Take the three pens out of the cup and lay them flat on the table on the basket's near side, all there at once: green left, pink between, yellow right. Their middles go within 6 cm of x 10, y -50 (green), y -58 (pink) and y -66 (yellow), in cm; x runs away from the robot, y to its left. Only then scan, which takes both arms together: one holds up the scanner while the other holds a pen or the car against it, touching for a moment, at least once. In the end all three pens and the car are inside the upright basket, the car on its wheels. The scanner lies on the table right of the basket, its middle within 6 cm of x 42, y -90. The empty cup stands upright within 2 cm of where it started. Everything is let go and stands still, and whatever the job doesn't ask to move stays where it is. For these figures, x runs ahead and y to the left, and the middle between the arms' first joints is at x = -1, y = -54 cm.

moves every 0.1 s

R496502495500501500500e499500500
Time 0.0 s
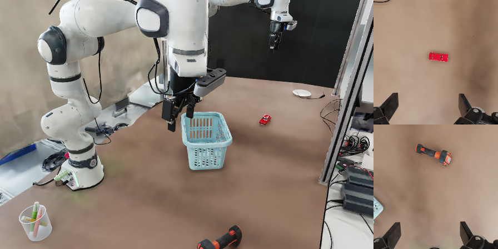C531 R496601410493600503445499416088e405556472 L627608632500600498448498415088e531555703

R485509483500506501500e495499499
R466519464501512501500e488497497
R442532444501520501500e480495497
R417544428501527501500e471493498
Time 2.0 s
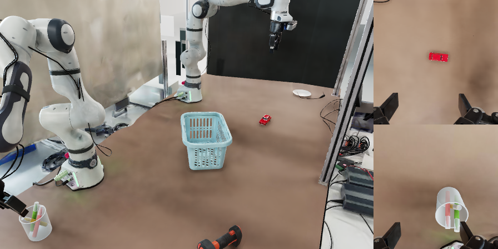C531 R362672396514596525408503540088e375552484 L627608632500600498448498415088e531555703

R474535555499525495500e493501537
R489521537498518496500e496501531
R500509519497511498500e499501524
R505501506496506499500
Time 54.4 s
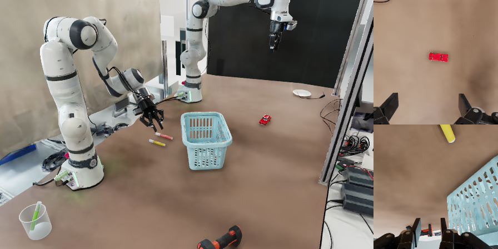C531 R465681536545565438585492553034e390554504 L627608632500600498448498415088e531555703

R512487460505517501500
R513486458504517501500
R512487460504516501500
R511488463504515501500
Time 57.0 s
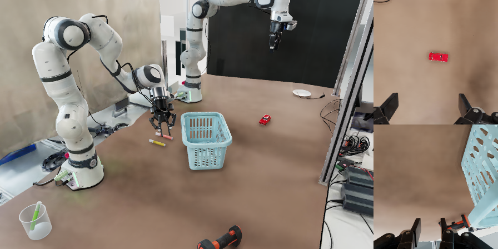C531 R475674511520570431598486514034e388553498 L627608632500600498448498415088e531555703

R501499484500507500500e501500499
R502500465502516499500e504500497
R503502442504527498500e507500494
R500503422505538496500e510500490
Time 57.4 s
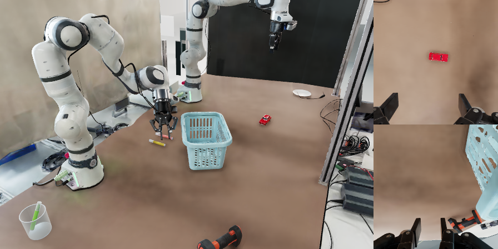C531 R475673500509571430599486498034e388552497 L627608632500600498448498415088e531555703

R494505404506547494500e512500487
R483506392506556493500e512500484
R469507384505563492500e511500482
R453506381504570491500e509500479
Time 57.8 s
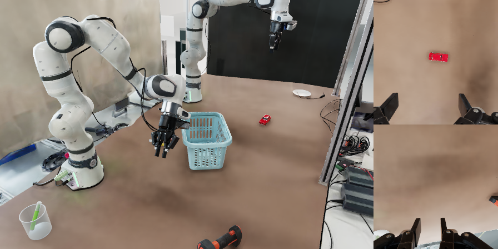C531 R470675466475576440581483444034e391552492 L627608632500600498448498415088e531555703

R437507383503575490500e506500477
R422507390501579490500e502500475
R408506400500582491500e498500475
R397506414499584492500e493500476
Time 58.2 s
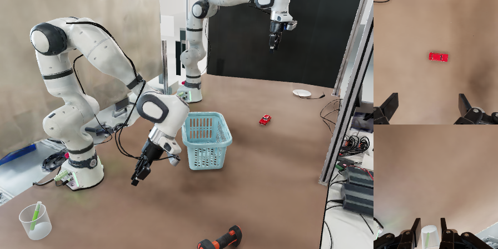C531 R445676431446581477513481403034e391552484 L627608632500600498448498415088e531555703

R390505429498586493500e489500478
R386504445497586494500e485500480
R386503461497584496500e482500483
R389503475498582498500e481500487
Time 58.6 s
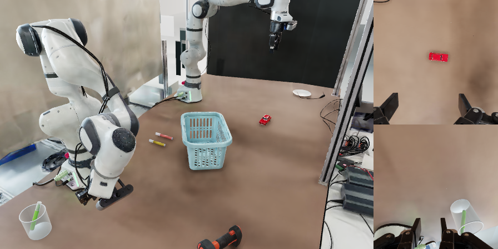C531 R404678411457585529425483437034e385552478 L627608632500600498448498415088e531555703

R395501489498578499500e480501491
R404501499499574500500e480501495
R414500507500568500500e481501498
R425499512501562501500e483501500
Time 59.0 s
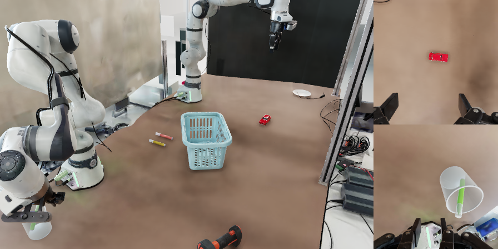C531 R377678410485586548401486495034e379552477 L627608632500600498448498415088e531555703

R437499514502554501500e486501501
R450498515502545501500e489501502
R464499513502535502500e492500501
R478499509502524502500e495500500
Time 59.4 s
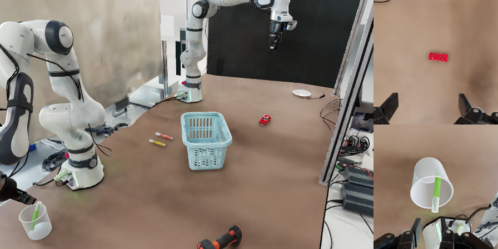C531 R361678414509586550408488538034e375552478 L627608632500600498448498415088e531555703

R491500506502514503500e498500499
R498499503502507503500
R502500502503504503500
R502500502502503502500
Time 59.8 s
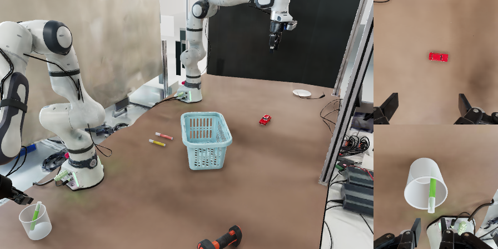C531 R359678415513586549411487545034e375552479 L627608632500600498448498415088e531555703

R501500502502503502500
R500500502502503502500
R500500502502502502500
R500500502502502502500
R500500502502502502500
R500500502502502502500
R500500502502502502500
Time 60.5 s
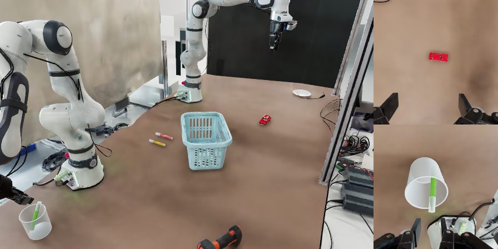C531 R359677415513586549412487545034e375552479 L627608632500600498448498415088e531555703

R500500502502502502500
hold
hold
hold
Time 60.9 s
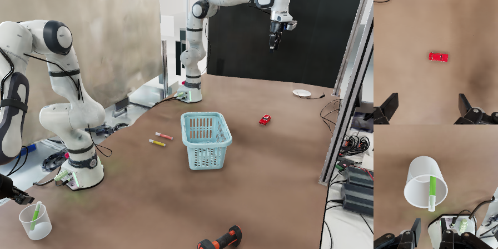C531 R360677416513586550413486547034e375552479 L627608632500600498448498415088e531555703

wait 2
R498501499
R498501499
R498501500
R498501500
R498501500
R498501500
R498501500
R498501500
R498501500
R499505502500502501494
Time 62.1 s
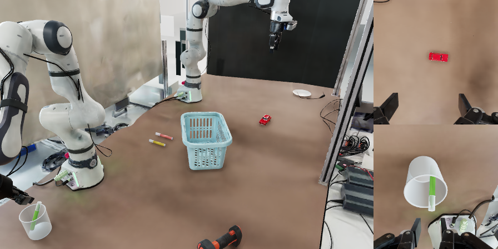C531 R360677416513585550413485547033e375552478 L627608632500600498448498415088e531555703

R500508504500505501494
R501513507499505501495
R502518509499505501500
R504522511498504500500
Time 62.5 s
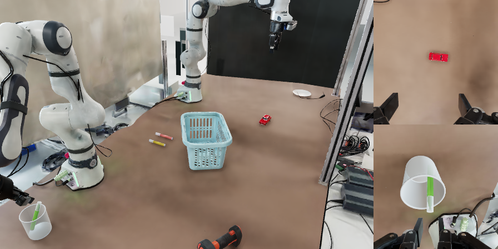C531 R359679417513585551415483550028e375553477 L627608632500600498448498415088e531555703

R505524512498503499500
R505524512497502499500
R506523512497502499500
R505518508497502499500
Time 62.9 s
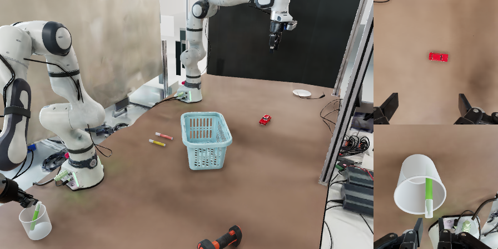C531 R360685420513585552415482550028e375553477 L627608632500600498448498415088e531555703

R504512505497502499500
R503508503497501499500
R503506501497501499500
R504510503497501499500
R504513505497501499500
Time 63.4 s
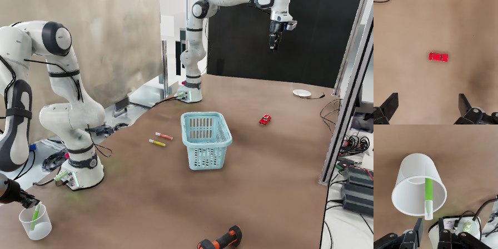C531 R360686421513585552416482551028e375553476 L627608632500600498448498415088e531555703

R505515507497501499500
R505516507497501499500
R505515507497501499500
R504514506497501499500
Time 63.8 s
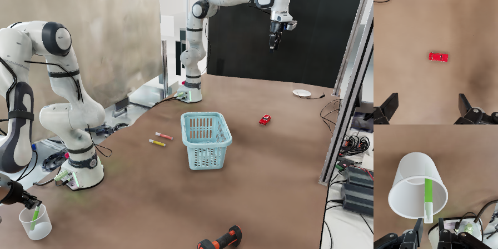C531 R361689422513585552416482550028e375553476 L627608632500600498448498415088e531555703

R504513506497501499500
R504513506497502499500
R504511505497502499500
R503509503497502499500
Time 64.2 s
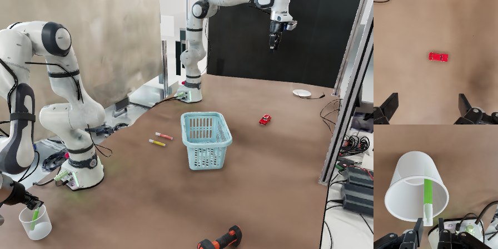C531 R361691423513585552416482551028e375553475 L627608632500600498448498415088e531555703

R503507502497501498500
R503506501497501498500
R503506501497501498500
R503506501497501498500
R503506501497501498500
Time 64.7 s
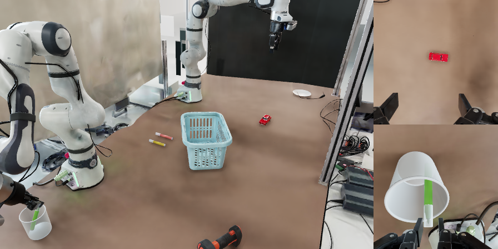C531 R361691423513585551416483551028e375553475 L627608632500600498448498415088e531555703

R503505502497501498500
R502503502
R502501501
R502499500
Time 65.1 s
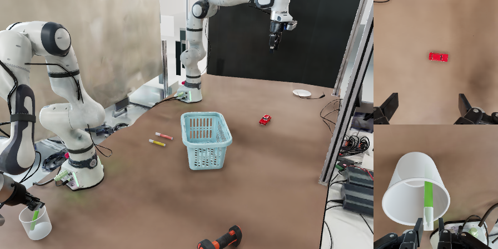C531 R361693424514586550417483553028e375553475 L627608632500600498448498415088e531555703

R502498500
R502498500
R502498500
R502498500
R502498500
R502498500
R501498501
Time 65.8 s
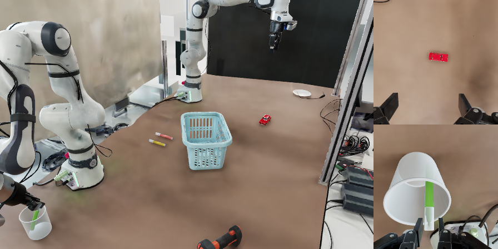C531 R362693424515586549416484552028e375553476 L627608632500600498448498415088e531555703

R501498501
hold
hold
R500500500500500500473
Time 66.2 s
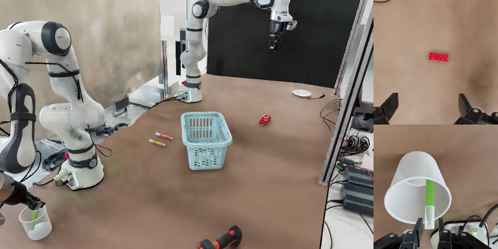C531 R362692424515586549416485552027e375553477 L627608632500600498448498415088e531555703

R500500500500500501472
R500500500500500501475
R500500500500500501485
R500500500500500501485
R500500500501500501485
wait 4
R503494498
R507487495
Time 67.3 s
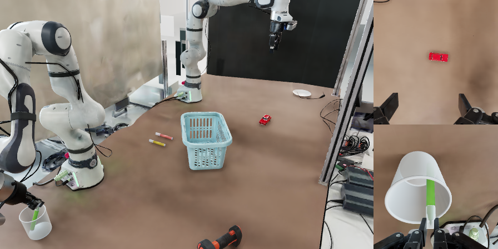C531 R362692424515586549416485552015e375553477 L627608632500600498448498415088e531555703

R510479495
R513471495
R513458499
R513448504
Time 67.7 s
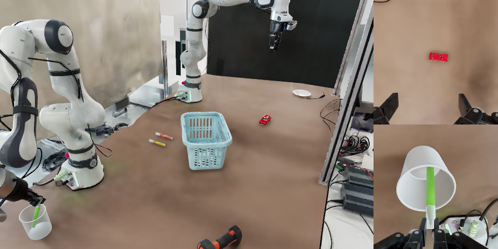C531 R365686423515586549416485551015e375552482 L627608632500600498448498415088e531555703

R512437507
R511431509
R506432504
R501435500
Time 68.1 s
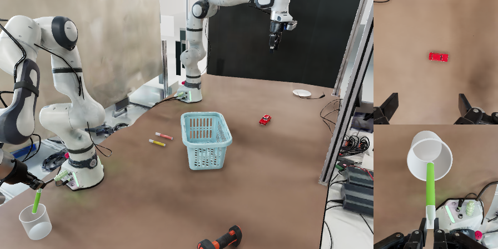C531 R370668425517586549416487552015e374552495 L627608632500600498448498415088e531555703

R496446495
R493456493
R493472494502500503490
R494484496502500503490
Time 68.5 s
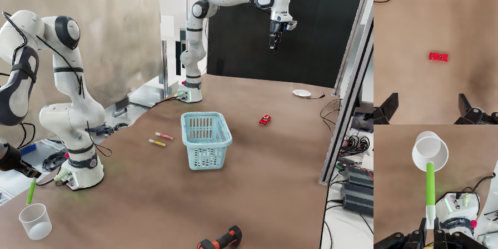C531 R369656423517587547416488553015e373553501 L627608632500600498448498415088e531555703

R495492498503500503490
R495494499503500503490
R495495499503500503490
R495495499503500503490
R495495499503500503490
R495495499503500503490
R495495499503500503490
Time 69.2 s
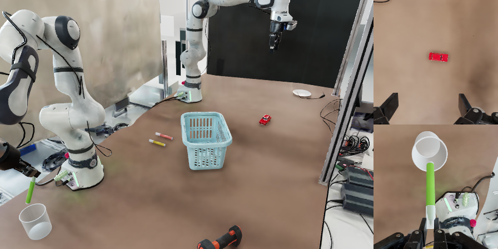C531 R369656424517586547416487553015e373553501 L627608632500600498448498415088e531555703

R496495498502500503490
R497497498
R499499498
hold
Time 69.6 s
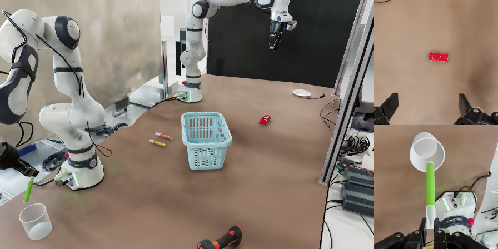C531 R368655423515586548416485553015e373553501 L627608632500600498448498415088e531555703

hold
hold
hold
hold
R501500498501499501490e500499496
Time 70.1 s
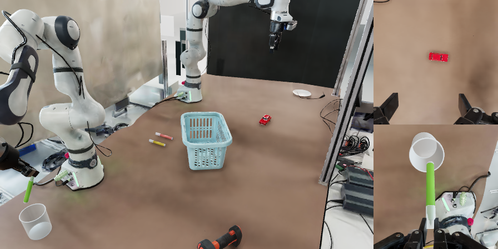C531 R368655423515586549416485552015e373553500 L627608632500600498448498415088e531555703

R507500494500496504490e500499494
R517501487500492508490e501498489
R531502479499488513490e503498484
R546503472497483518490e506497478
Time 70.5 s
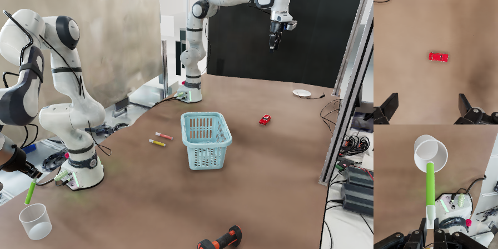C531 R374654420503587550414477545015e374553497 L627608632500600498448498415088e531555703

R562505467493479521490e510497473
R579506466489475523490e514497471
R596506470485472523490e519497470
R613506479481470522490e525498472
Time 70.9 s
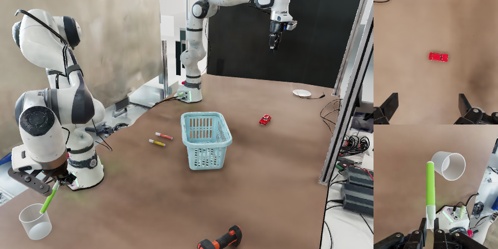C531 R399655412470588537412460526015e377552490 L627608632500600498448498415088e531555703

R628507493477467519490e530499475
R641508513475465514490e535500480
R600507513482476508490e526501487
R604507530481475504490e527502492
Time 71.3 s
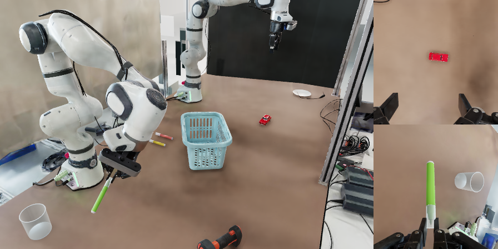C531 R438656417449586502414449507015e386552485 L627608632500600498448498415088e531555703

R609508547480473499490e528502497
R625509576478468495490e531503503
R594507565484475496490e524503504
R589508584485474493490e524503508
